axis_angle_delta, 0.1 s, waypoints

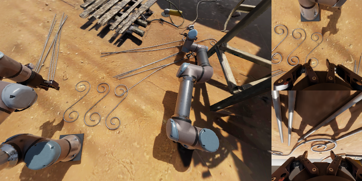R 1025 -731 21, 64 -46 -62, 58 81 -1, 87. L 352 473 228, 5 2 -100, 4 100 2, 60. Camera 81 -12 788, 38 -6 -92, -7 -100 3

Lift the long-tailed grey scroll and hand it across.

right position: 0.0 -0.2 -0.2; rotation: -0.01 0.23 0.97 0.7; gripper: 8.6
left position: 0.0 0.0 -0.1; rotation: -0.06 0.89 -0.45 0.3
